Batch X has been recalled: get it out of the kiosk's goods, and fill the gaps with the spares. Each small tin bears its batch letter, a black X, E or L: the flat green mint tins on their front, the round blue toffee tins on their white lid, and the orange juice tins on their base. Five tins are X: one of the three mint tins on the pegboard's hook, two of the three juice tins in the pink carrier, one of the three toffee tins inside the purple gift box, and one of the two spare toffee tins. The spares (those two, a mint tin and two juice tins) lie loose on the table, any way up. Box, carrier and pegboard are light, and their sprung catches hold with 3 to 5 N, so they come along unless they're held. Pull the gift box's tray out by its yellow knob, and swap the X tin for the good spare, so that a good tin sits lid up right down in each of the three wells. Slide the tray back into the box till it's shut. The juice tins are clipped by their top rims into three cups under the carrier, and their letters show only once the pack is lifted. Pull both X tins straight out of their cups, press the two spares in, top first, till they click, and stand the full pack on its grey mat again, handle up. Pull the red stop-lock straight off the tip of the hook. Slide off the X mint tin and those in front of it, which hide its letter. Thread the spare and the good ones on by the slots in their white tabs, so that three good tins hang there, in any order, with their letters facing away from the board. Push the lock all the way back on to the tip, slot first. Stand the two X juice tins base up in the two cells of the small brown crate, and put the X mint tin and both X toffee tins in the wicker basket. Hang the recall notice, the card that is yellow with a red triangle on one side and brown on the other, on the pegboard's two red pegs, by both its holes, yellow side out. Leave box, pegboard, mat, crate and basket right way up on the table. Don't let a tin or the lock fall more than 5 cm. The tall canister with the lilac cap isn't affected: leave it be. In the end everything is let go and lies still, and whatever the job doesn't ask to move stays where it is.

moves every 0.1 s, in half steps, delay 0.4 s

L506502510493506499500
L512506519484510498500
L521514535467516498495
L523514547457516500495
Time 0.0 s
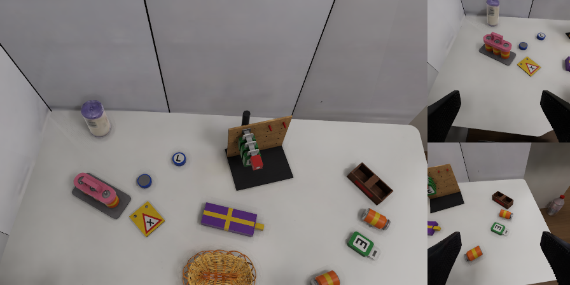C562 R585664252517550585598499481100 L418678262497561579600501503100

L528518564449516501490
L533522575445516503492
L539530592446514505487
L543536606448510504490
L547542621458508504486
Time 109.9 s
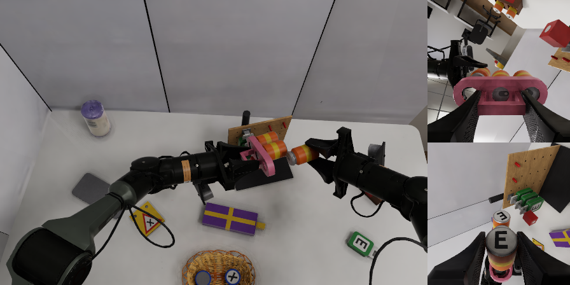C562 R547667330437545564515587454037 L518672328596515522473550583048

R466508486500506500490
R466510486498506501490
R468508489
R468506491
R471504492
R475504491
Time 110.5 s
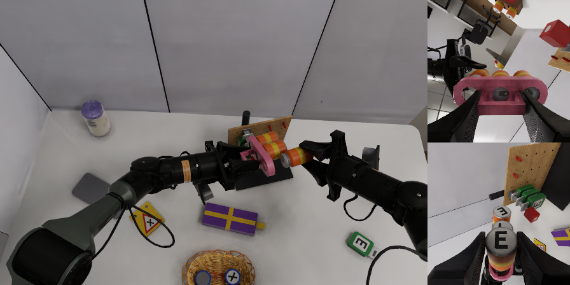C562 R542667329439544565514588454037 L518672328596515522473550583048

R485504495
R492504497
R497506499
R499504498
R499504498
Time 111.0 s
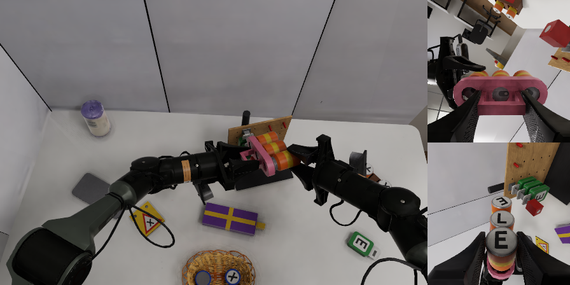C562 R536667327439544566514588454037 L518672328596515522473550583048

R499506498
R499504498
R499504498
R499504498
R499504498
R499504498
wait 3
R493500499501498497490
R486498497
R481496495
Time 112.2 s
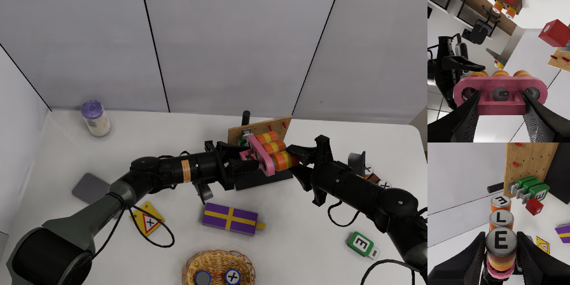C562 R536667327440545566513587453037 L518672328596515522473549583048

R476496495
R480496493
R484496493 L503498497
R485498491500494500490 L505498496
R485498491500492500490 L505498496
R485498491500492500490 L503498497
R486498493500492500490 L503498497
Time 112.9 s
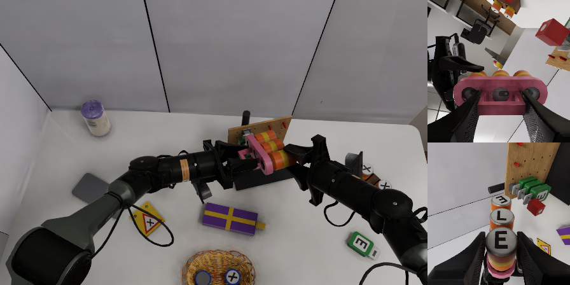C562 R535667327442545568513587453037 L517672328596515523472549583048

R486498493500494500490 L503498497
R486498493500494500490 L503498497
R495496498
R495498498
R495496498
R496496500
R496496500
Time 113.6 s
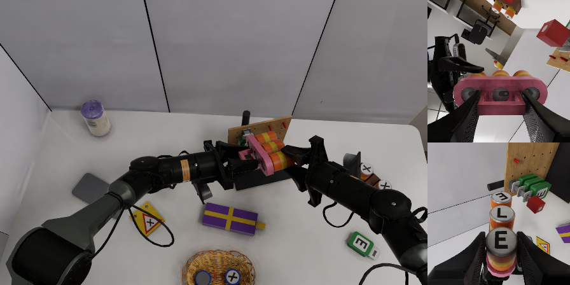C562 R533667327441545567514587453037 L517672328596515523473549583048

R496498500
R497498499
R497498499
hold
hold
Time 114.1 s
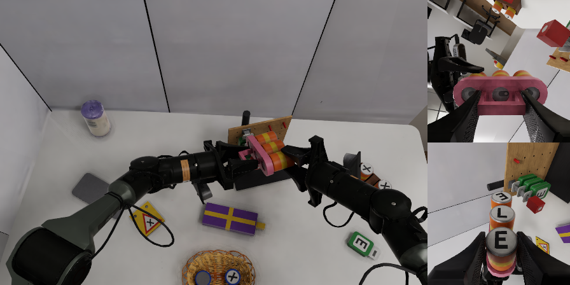C562 R533667327441545567515587453037 L517672328596515522473549583048

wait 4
R497500499500498500528
R497500499500500500528
R499500498500500500524
R522504513501510497505 L495502504
R529504518501512497500 L492502507
R528504517501512497500 L494504507
R522502513501510497500 L494502507
R530498499499508498500 L495502504
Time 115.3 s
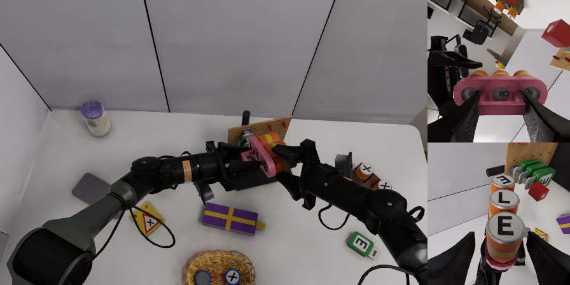C562 R528667324435545562516587454064 L518672327597515521474549583048

R538494482496506500500 L495502504
R556488479497502499500 L497502503
R563488481
R557492486
R545492488
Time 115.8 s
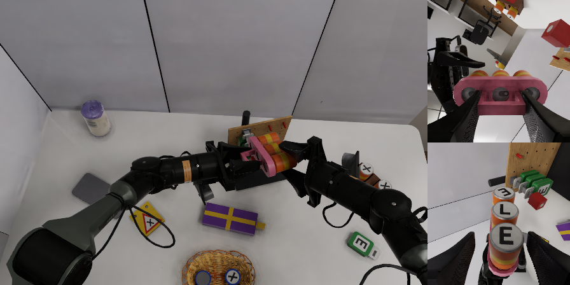C562 R533666326440545566515588454064 L518672327596515522474549583048

R520490492
R505494491
R495496493
R493496494
R493496494
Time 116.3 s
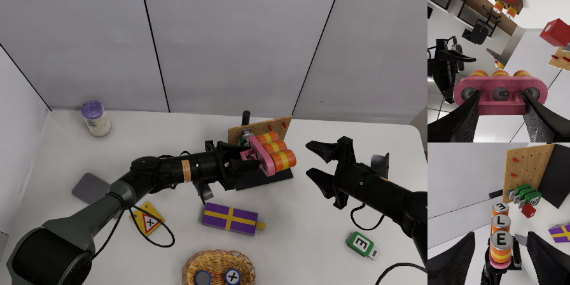C562 R546664324441546567515587453064 L518672328596515522473549583048

R493496494
R496498495
R497498497
hold
hold
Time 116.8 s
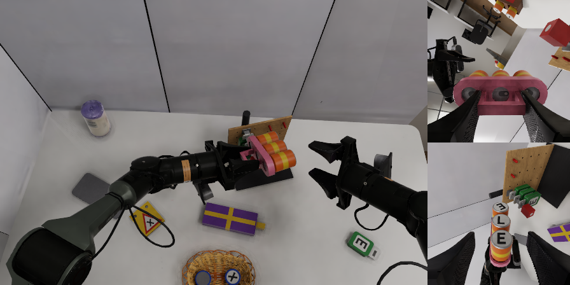C562 R547663324441546566515587453064 L518672328596515522473549583048

hold
L475502508492488501490
L453504517482476503490
L425514517469460504490
L408520513460452503490
L399526506456446503490
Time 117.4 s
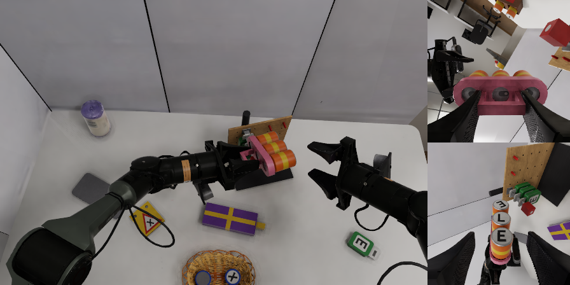C562 R546663323440546565515587453064 L518672328596515522473549583048

L394528504453442502490
L391528503454440499490
L391530503455438497490
L390530501457438494490
L392530501456438492490
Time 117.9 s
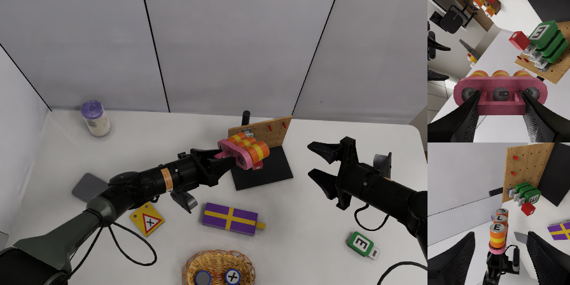C562 R546663323440546565515587453064 L502676330586526544450564559048

L392528499457438489490
L393528498459438489490
L395528497460438486490
L400528498460438486490
L402524499463438483490
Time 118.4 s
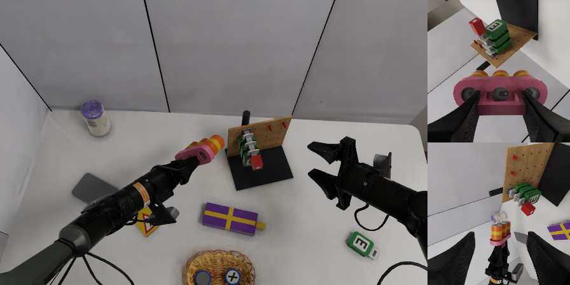C562 R546663323440546565515587453064 L480682330562542567436576512048

L405520500465436482490
L409522498464436480490
L410524497466436479490
L415526498466438479490
L418526501466438479490
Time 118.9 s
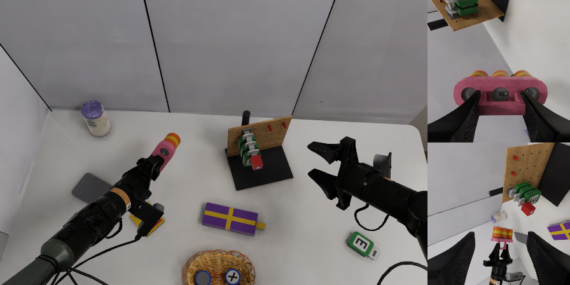C562 R546663323440546565515587453064 L459687331534557575448578465048

L423524501467438477490
L426524500466436475490
L428526497466438475490
L431526496466438475490
L434526497466438475490
